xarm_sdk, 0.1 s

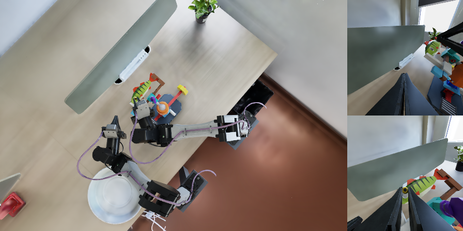R 467 41 270, 90 -40 -18, -43 -89 -15, 11. L 494 164 216, 61 -78 -14, -78 -62 0, 0. Camera 240 50 1176, 7 -7 -100, -75 -66 0
right.set_servo_cartesian([466.6, 41.2, 269.6, -138.8, -76.4, -66.2])
right.set_gripper_position(102)
left.set_servo_cartesian([494.2, 163.8, 216.3, 178.9, -81.7, -50.6])
left.set_gripper_position(0)

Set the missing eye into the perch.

right.set_servo_cartesian([468.8, 41.1, 259.5, -138.8, -76.7, -67.3])
right.set_gripper_position(0)
left.set_servo_cartesian([494.2, 163.8, 216.5, 179.6, -81.7, -51.2])
